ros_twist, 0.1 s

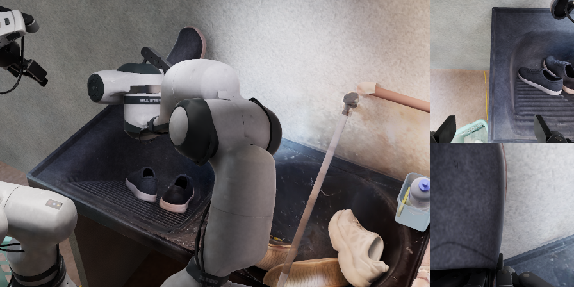R 627 246 182, 88 -10 -47, -25 -93 -27, 9. L 309 481 313, 47 0 -88, 0 -100 0, 89. Camera -465 -487 1085, 66 37 -65, 49 -87 0

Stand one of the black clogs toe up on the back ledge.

right_twist: {linear: {x: 0.066, y: 0.096, z: -0.150}, angular: {x: -0.49, y: -0.14, z: 0.15}}
right_gripper: {position: 0.000}
left_twist: {linear: {x: 0.000, y: 0.000, z: 0.000}, angular: {x: 0.00, y: 0.00, z: 0.00}}
left_gripper: {position: 0.089}
